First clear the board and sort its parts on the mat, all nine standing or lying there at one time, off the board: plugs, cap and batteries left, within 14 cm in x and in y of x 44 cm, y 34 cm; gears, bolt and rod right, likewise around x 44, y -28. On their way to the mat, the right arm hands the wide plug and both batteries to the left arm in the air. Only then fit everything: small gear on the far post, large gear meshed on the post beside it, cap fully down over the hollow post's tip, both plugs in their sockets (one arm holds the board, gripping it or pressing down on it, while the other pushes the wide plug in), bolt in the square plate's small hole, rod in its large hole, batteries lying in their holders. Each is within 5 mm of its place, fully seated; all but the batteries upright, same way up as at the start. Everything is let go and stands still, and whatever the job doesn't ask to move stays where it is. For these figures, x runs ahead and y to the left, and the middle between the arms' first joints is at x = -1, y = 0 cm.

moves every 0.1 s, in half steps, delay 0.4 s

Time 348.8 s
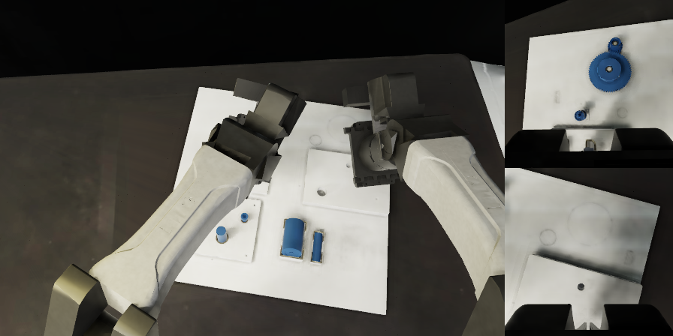C564 R550678323498593538599497511003 L500677330493583555596520482009

R500532498
R501530496
R500518498
R500512500
R500512500
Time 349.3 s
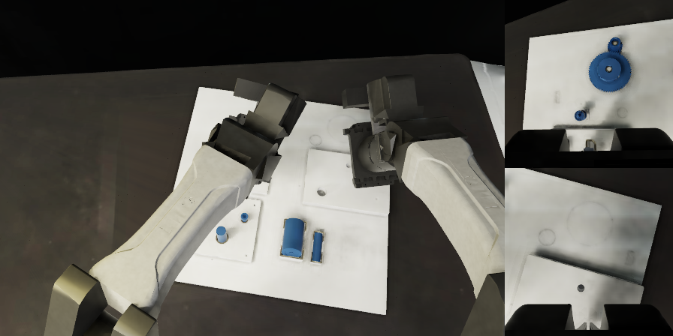C564 R550680323498593538599497511003 L500677330493583555596521482009

R500512500
R500512500
R500512500
R500512500
R500512500
R500512500
R500514500
R500512500
R500512500 L500500502
R500512500 L500504502
R500512500 L500506502
R500512500 L500510502
R500512500 L500512502
R500512500 L500512502
R500512500 L500510502
R500512500 L500512502
R500512500 L499508504
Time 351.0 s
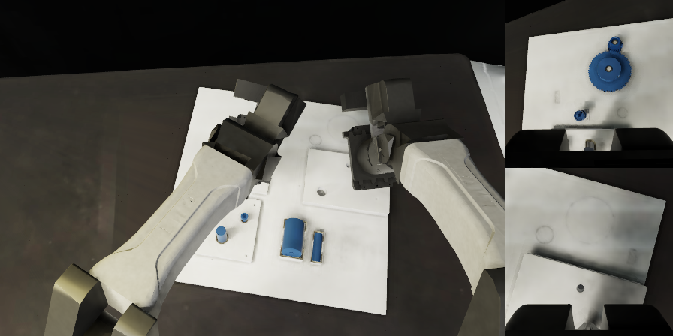C564 R550681323499593537599497511003 L500678330493583555596521482009

R500512500 L500506502
R500512500 L500506502
R498512500 L500508502
R500512500 L500508502
R500514500 L500508500
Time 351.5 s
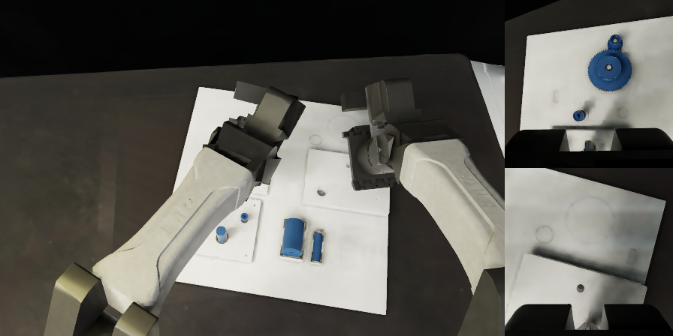C564 R550681323499593537599497511003 L500679330493583555596521481009

R500512500 L500506500
R500512500 L498506500
R500512500 L498506500
R500512500 L498506500
R500512500 L498506500
R500512500 L498506500
